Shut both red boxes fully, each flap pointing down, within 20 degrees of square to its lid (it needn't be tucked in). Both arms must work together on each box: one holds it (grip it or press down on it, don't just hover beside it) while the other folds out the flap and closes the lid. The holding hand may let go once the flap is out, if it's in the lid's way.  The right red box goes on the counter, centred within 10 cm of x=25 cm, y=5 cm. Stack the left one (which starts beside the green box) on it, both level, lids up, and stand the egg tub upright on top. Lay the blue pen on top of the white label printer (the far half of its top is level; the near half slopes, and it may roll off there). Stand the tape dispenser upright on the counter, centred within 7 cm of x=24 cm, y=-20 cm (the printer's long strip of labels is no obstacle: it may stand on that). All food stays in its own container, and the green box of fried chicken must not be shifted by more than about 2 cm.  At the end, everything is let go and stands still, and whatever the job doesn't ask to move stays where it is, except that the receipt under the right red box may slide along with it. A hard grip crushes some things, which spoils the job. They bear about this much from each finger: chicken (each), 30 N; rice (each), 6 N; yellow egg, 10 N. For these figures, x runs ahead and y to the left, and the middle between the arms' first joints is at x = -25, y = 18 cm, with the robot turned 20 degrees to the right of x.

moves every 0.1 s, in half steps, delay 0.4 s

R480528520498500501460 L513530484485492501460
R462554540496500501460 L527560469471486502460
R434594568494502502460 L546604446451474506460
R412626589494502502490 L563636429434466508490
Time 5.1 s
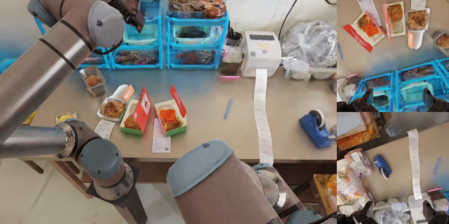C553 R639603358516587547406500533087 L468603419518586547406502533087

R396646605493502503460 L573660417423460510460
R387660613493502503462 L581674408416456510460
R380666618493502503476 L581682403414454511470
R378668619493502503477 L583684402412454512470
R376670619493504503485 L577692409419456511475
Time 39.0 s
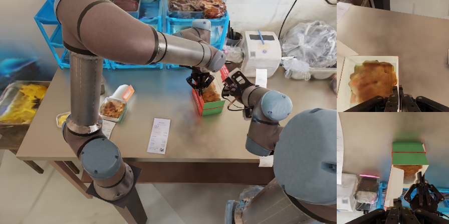C553 R566660408484558580402500480000 L539691423506594468402500481004

R523498500
R511500500
R506500500
hold
hold
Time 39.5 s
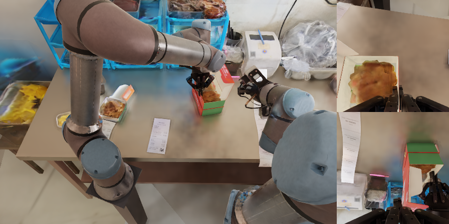C553 R578657407484558580402500480000 L539691423506594468402500481004

hold
hold
hold
R494514519 L500498500500500500514
R490528540 L500496500500500500510
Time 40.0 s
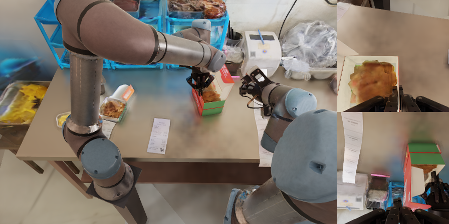C553 R579657407484558580402500480000 L539691423506594468402500481004

R486540559 L497458499500500500510
R484548572 L496420500500500500510
R467542566 L457378493500500500506
R450534555 L420348487
R425524533 L376344478503496501500
R404514513 L344348471503490501500
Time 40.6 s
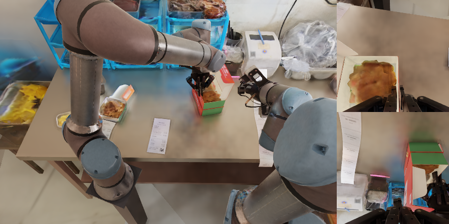C553 R579660411484558580402500481000 L539690422506594467402500481011

R392520498 L314384465504476505500
R386526487 L292418459505462509500
R391544483 L279458457506446511500
R397560483 L272490456508432514500
R415572485 L267512455510424515500
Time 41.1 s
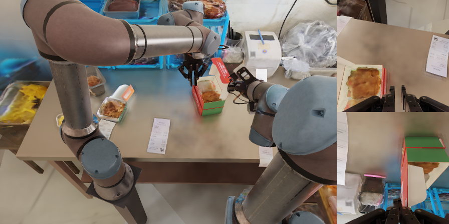C553 R570665418484558580402500480000 L526670420506594468402500479013

R430580486 L267524455510420515500
R451576489 L267532455510418515500
R465568492 L267534453510416515500
R476560494 L267536453508416516500
R483554496 L267536453508416516500
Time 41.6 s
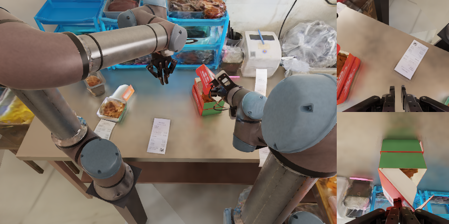C553 R555671416484558580402500480000 L494664414509596473412495453013

R489540498 L267536453508416516500
R493526498 L267536453509416518500
R495516498 L267536453511416517500
R496508500 L266536451511416517500
R497506499 L266536451511416517500
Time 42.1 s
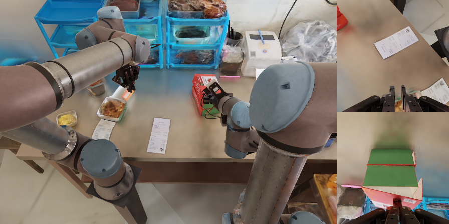C553 R550681415484558580402500480000 L459669408512598482441492420013

R497504499 L266536451509416518500
L266534451508416516500
L268536451508418516500
L286532454508424514500
L307528458508432514500
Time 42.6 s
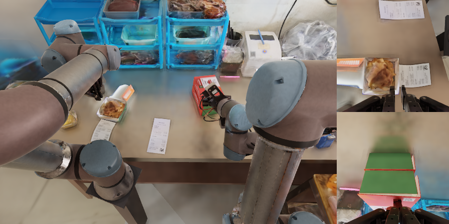C553 R549684414484558580402500480000 L424675402509599492481493402013

L344522465506444511500
L374516473504456509500
L416508480503470507500
L446504488501482504500
L470500494501490504500
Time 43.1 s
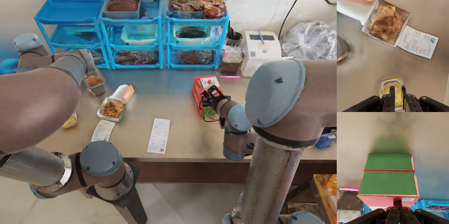C553 R549684414484558580402500480000 L391681395503600498522498403013

L484498497
L491496499
L494496500
L496496500
L498496501
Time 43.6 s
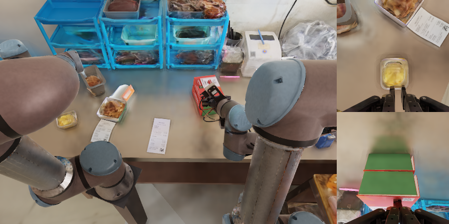C553 R549684414484558580402500480000 L379683392500600500537500407013

hold
hold
hold
hold
hold
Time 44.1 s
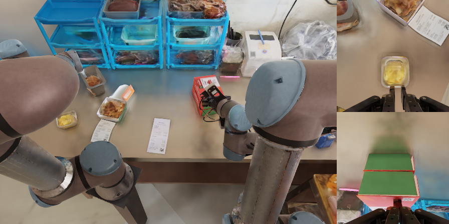C553 R549684414484558580402500480000 L378682392500600500538500408013

hold
R511470494501500502540 L505520502499500498540
R521440488501500502540 L510540505499500498540
R565422469501500502540 L516558509499498498540
R608414453500500500540 L521572509499498498540
R648422440498500501540 L523578510500496500540
R676430429496502500540 L525582510500496500540
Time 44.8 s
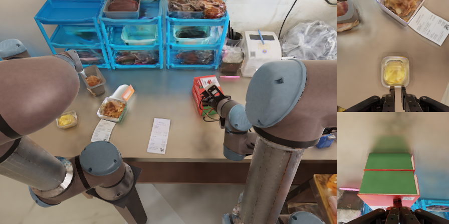C553 R549683414484558580402500480000 L378682393499600500538501407013

R694450431489502498540 L522576509500498500534
R706466433480502497539 L520568507500498500534
R713486441470502494531 L514550503500498500529
R719500445464502494518 L509532501499498498517
R721508451457502495500 L506520500
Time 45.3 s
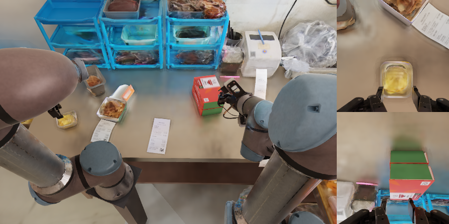C553 R566671408484558580402500481044 L381692394500600500539500408056

R724510454455502494500 L504510499
R724512454455502494500 L504506499
R724512454453502494500 L502504499
R724514454452502492500 L502504499
R724514454452502492500
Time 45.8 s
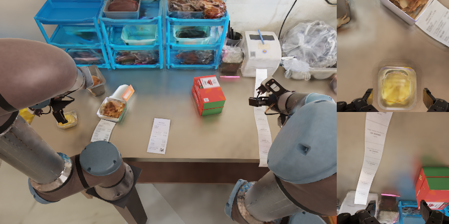C553 R599669399487571570402500482079 L383699395500600500540500408087

R722516455452502492500
R720516455452502492500
R703516460457502493500
R683514463461502493500
R647512470468502495500
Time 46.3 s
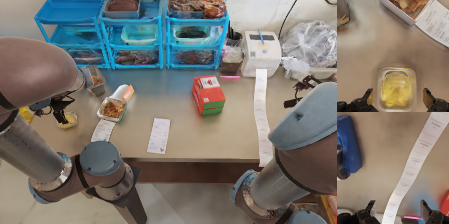C553 R633671393491586550401500483079 L383700395501600500540500408087

R616510478475502497500
R577506484484502497500
R548504491491500499500
R526502495
R514502497
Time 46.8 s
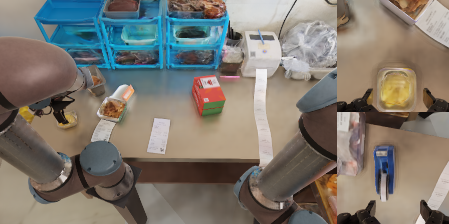C553 R662673387495595531401500484079 L383700395501600500540500408087

R506502500
R504502500
hold
hold
hold
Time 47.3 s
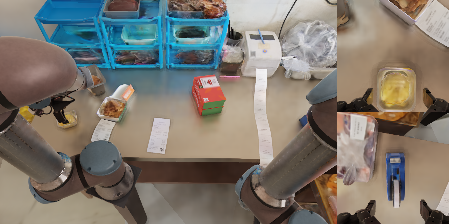C553 R669674386496596526401500485079 L383700395501600500540500408087

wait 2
R497532499 L498508501
R495566498500498500500 L498516501501502502500
R493596498 L498526501
R492618497498496501500 L499536498
R492616497 L499544498
R495608498 L499548498
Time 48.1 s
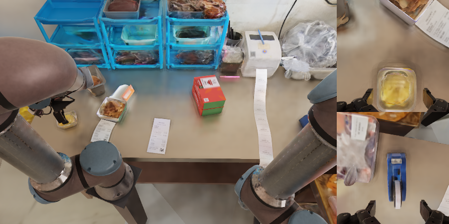C553 R670675386496597526401500485079 L383700395501600500540500408087

R495600498 L500550500
R495592498 L502550499
R496582500 L502538499
R496574500 L501526497
R496554500 L501516497
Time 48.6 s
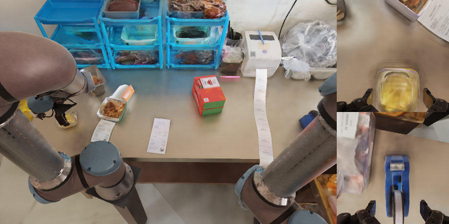C553 R669690386495597525401500483079 L383705395500600501539501408087

R496536500 L501508497
R496520500 L502506499
R496510500
R497504499
hold
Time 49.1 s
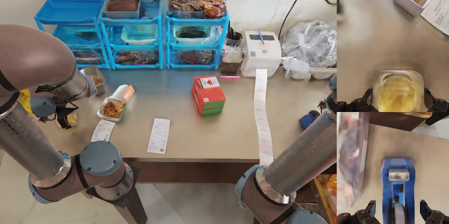C553 R669702386495597525401499483079 L383710395500600501539501408087

hold
hold
hold
hold
R501496502
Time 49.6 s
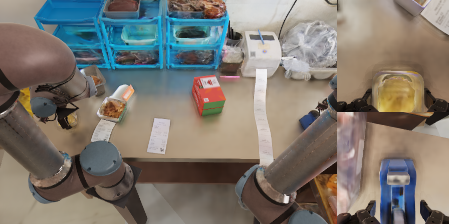C553 R669704385495597525401499483079 L383710395500600500539500408087

R501496502
R503498501
hold
hold
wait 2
R500500500500500500460 L500498500500500500460
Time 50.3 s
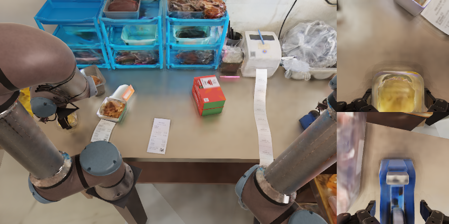C553 R669704385495597525402499483079 L383711395500600500539500408087

R499500498500500500460 L501498502500500500460
R499500498500500500460 L501498502500500500460
hold
R499500498500500500460 L501500502500500500460
R499500498500500500460 L500500500500500500460
R499476498500500500460 L500462500500500500460
R500450500500500500460 L500426500500500500460
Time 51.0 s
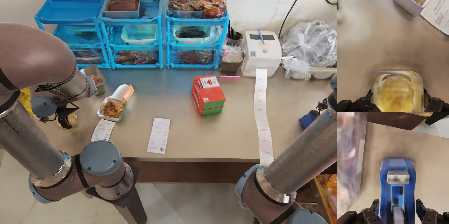C553 R669704385495597525402499483062 L383710395500600500539500408076

R480432516 L523380504
R465420532 L546346508
R429436557 L597352519
R399456579 L638368527
R377474593 L675394532
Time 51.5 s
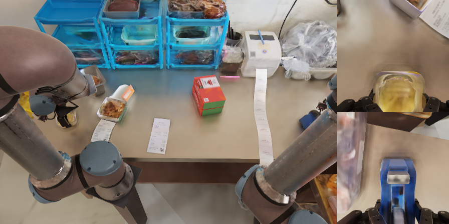C553 R668702385495597525401499483057 L383707395500600500539500408073

R363488603 L695414535
R357494607 L708428537
R354498611 L715438537
R352502611 L717448538
R352502611 L720454539
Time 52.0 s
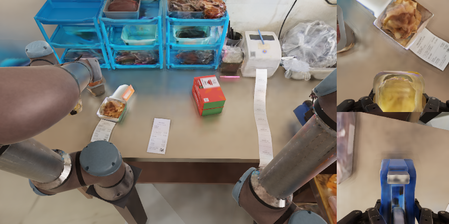C553 R658694393495597525401499483057 L399686399500600500539500408073

R363504603 L721462541
R375508594 L723468542
R403520573 L725478541
R429530555 L725486541
R453540535 L728494542
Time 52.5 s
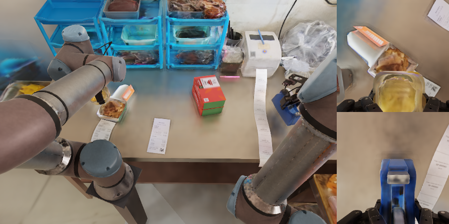C553 R636693409495597525401499483057 L431677405500600500539500408073

R472544521 L728498542
R485546512 L728500544
R492546507 L728502544
R495538504 L728504544
R497526503 L728504544
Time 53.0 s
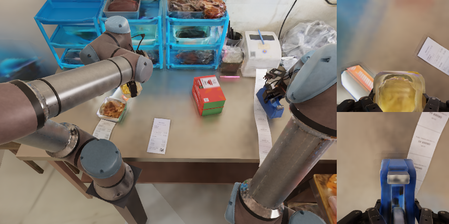C553 R622697419495597525401500483057 L464673412500600500539500408073

R497516503 L728506544
R496508501 L730506544
R498506501 L728506544
L726506543
L705508540
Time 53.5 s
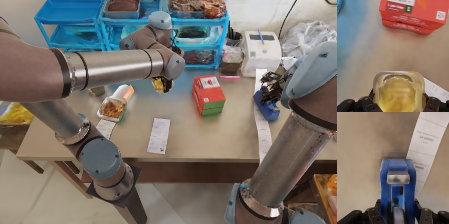C553 R621702421495597525401500483057 L499673419500600500539500408073

L685510537
L645524529
L611536522
L574546515
L547552510
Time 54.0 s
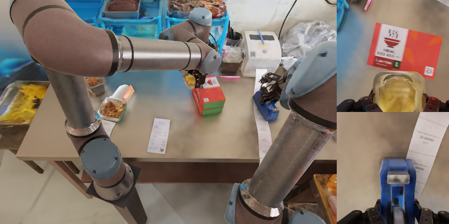C553 R621703421495597525401500483057 L532673426500600500539500408073

L526552505
L514552503
L505540502
L500530500
L498520501
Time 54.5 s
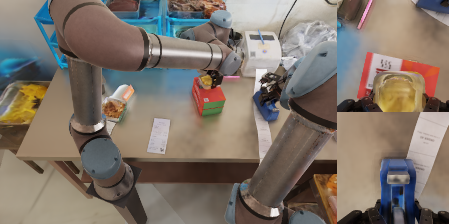C553 R621703421495597525402500483057 L548678429500600500539500408073

L497512499
L497510499
L497506499
L500504500
hold
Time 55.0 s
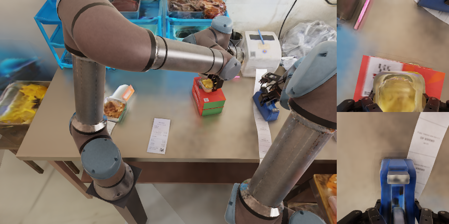C553 R621703421495597525402499483057 L550683429500600500539500408073

hold
hold
hold
R500498500500500500528 L500498500500500500515
R500498500500500500528 L500496500500500500515
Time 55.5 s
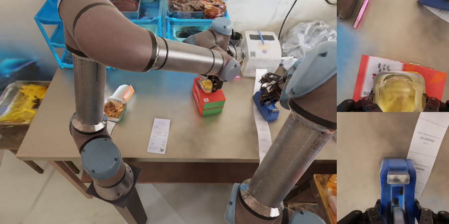C553 R621703421495597525402500483057 L549684429500600500539500408073

R500498500500500500528 L500496500500500500515
R500498500500500500528 L500496500500500500515
R500472500500500500526 L500466500500500500515
R500446500500500500511 L500434500
R499414498 L486394497
R501390497 L471364492
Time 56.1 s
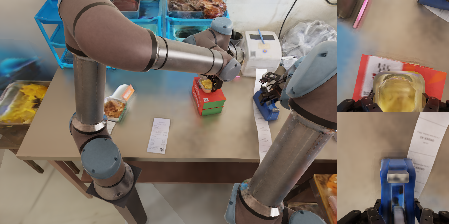C553 R621703421495597525402500483066 L549684429500600500539500408079

R506374483 L451358484
R513364467 L435358480
R518372457 L437380479
R521382449 L442400481
R518406452 L459432488
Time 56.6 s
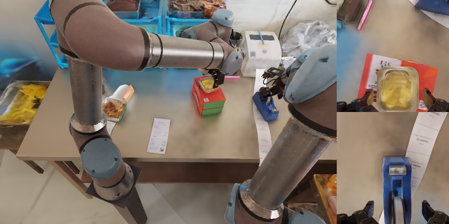C553 R621694421495597525402500483085 L548674429499600500539500408087

R517426459 L474456493
R511452472 L486474497
R506472483 L493486498
R503486490 L497492499
R502494495
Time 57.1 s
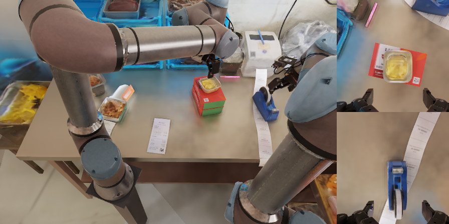C553 R623675415495597525402500483085 L540658426499600500539500408087

hold
L503504501
L503504501
L503504501
L503504501
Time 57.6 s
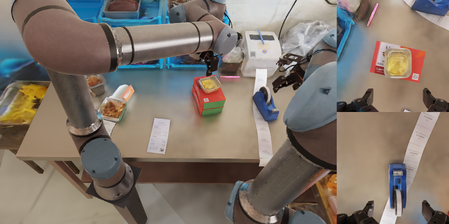C553 R624671412495597525402500483085 L538655425500600500539500408087

L502504499
hold
hold
hold
hold
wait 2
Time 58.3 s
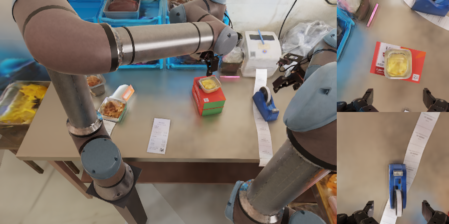C553 R625670412495597525402500483085 L538655426500600500539500408087

hold
hold
hold
hold
hold
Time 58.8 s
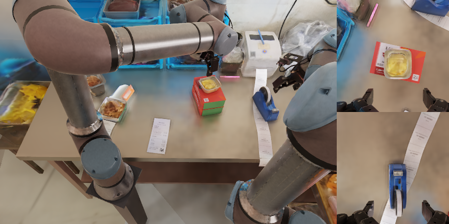C553 R625670412495597525402500483085 L539655426500600500539500408087

hold
hold
hold
hold
hold
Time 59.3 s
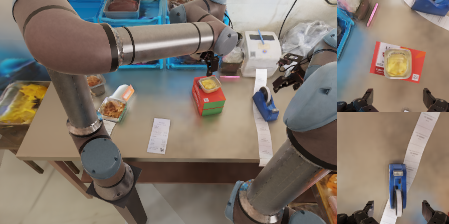C553 R625671412495597525402500483085 L538655425500600500539500408087

done
